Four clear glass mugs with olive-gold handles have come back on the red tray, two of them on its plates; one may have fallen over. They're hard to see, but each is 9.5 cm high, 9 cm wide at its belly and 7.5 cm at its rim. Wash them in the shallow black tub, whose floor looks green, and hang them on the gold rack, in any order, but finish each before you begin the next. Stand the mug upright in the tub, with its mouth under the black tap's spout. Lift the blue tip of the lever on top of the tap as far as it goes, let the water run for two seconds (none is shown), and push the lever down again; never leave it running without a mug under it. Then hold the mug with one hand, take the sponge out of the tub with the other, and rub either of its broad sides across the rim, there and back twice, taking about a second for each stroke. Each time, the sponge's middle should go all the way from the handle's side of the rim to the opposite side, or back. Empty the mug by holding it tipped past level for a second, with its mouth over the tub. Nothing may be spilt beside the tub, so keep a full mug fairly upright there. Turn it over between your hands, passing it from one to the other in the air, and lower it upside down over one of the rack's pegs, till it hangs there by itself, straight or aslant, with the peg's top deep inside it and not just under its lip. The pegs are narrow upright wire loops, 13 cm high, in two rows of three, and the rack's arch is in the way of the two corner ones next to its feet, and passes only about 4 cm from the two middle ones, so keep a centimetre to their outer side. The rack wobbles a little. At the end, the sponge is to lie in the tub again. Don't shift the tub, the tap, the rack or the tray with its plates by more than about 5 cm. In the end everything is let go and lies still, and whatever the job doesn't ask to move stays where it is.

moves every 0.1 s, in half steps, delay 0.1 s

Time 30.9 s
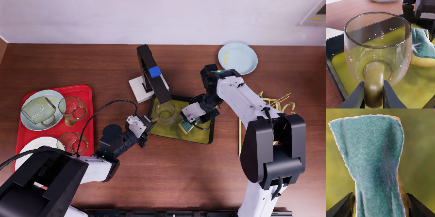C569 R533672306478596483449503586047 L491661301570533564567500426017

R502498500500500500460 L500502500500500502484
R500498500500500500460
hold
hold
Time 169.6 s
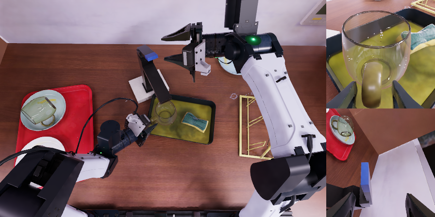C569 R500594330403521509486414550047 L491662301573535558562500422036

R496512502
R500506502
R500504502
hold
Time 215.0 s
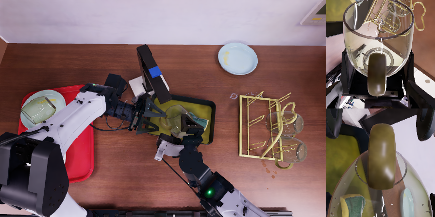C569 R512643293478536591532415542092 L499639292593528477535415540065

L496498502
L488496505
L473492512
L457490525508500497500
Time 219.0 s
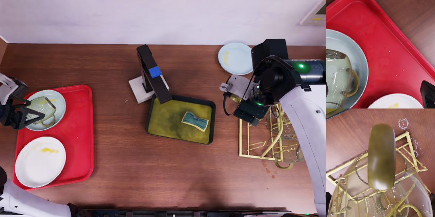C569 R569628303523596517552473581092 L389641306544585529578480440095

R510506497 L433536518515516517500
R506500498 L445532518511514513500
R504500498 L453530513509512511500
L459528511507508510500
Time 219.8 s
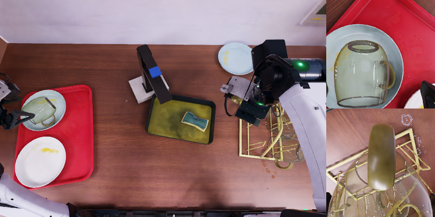C569 R570629303524596514551475583092 L377646310539585535571496430095

L473524510504502504500
L473522510
L476518508
L482518505
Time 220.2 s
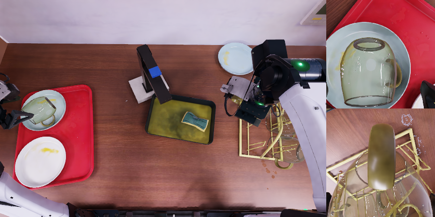C569 R570629303524596514551475583092 L375647311538585536570499428095

L486516503
L486516503
L486516503
L486516503
L488514503
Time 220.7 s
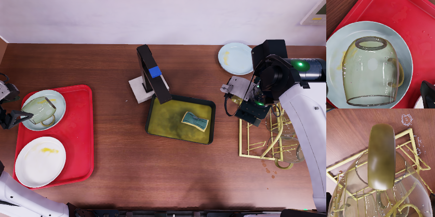C569 R570629303524596514551475583092 L374648311538585536570499428095

L492508503
L496502502
hold
hold
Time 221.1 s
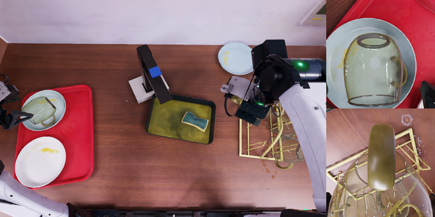C569 R570629303524596514551475583092 L373649311538585536570499429095

hold
R508500497494496498490
R516500495490492497490
R530498494484482493490
R540498491477472489490
R544500493475468488490
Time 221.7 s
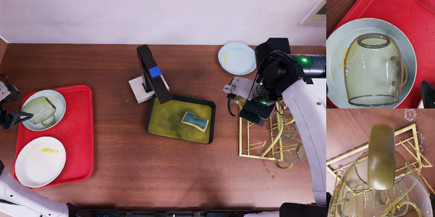C569 R574629302525596509547479586092 L373649311538585536570499429095

R544506491473466488490
R534528494480470493490
R526548496484476501490
R518568493489484511490
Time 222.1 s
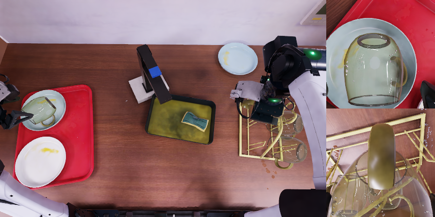C569 R580630302529596502535487593092 L373649311538585536570499429095

R511588487489488517490
R503594486489492523490
R495592486490492527490
R491580489492492525490
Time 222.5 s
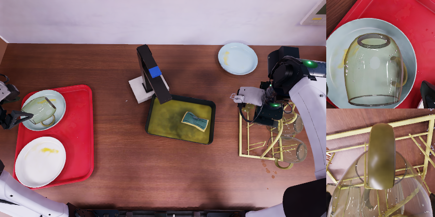C569 R585640302525597502533490594092 L373649311538585536570499429095

R489570487491492523490
R487554487493492518490
R485544489495494516490
R485532489497496512490
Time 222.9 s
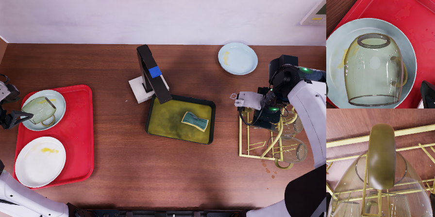C569 R586649301517599500532495595092 L373649311538585536570499429095

R483524489497496510490
R485520489495496508514
R485518489497496508506
R487518491497498508505
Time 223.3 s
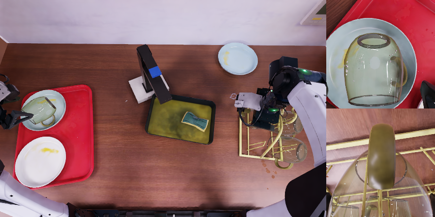C569 R586651301515599500531495595093 L373649311538585536570499429095

R487518491497498508500
R487518491496498506500
R490514493496498506500
R492496495
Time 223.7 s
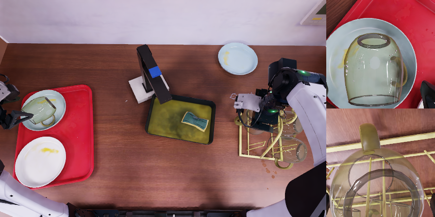C569 R585652301513599499530497595096 L373649311538585536570499429095

R494480496
R496456498
R498434502
R497412512508500497500
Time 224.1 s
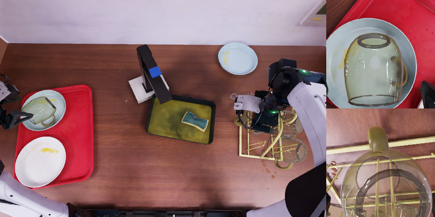C569 R584650299510599496530501595096 L373649311538585536570499429095

R493402512508500497500
R491406513508500496500
R491418515510502495500
R491448513508500497500
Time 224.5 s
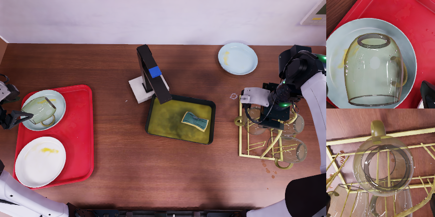C569 R584637299510599496530501595096 L373649311538585536570499429095

R493470508506502498500
R492482504
R492484504
R492484504
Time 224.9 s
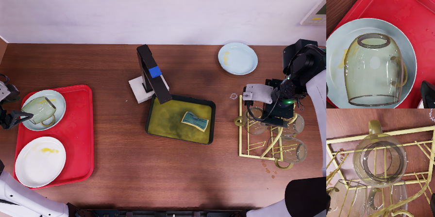C569 R584634300511599498530499595096 L373649311538585536570499429095

R492484506
R494488504
R498494502
hold
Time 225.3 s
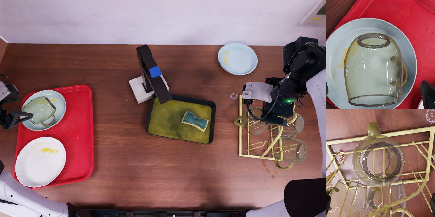C569 R583632300511599499531498595096 L373649311538585536570499429095

hold
hold
L496514498502498502500
L492530497
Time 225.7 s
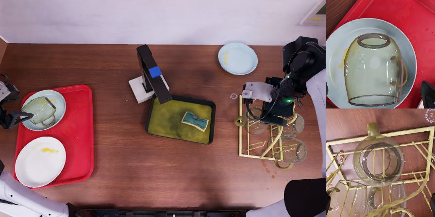C569 R583632300511599499531498595096 L373649311538585536570499429095

L499550490500494500500
L503554488498494500500
L507544486498494498500
L511526491
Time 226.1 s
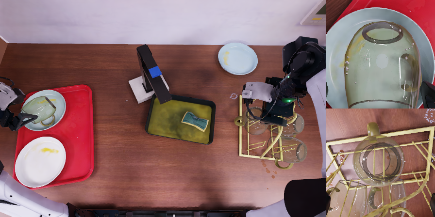C569 R583632300511599499531498595096 L370659313535585540571503430095

L514518495
L516514497
L516510497
L518508497
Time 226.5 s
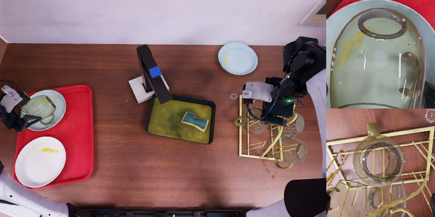C569 R583632300511599499531498595096 L370663313534585541573504432095

L518510499
L520510499
L522512501
L522510499
